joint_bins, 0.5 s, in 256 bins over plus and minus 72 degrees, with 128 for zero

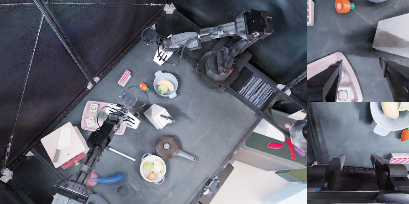R joints -48 -19 42 -13 51 41, 237 -296 120, 33 5 -94, -14 99 0, 49. L joints 22 9 15 -11 31 18, 163 -3 132, 11 -57 -81, -98 -19 0, 54. Camera -121 151 1301, 19 -21 -96, -75 -66 -1

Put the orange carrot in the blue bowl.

139 145 113 133 130 123 216 128 128 128 128 128 128 236
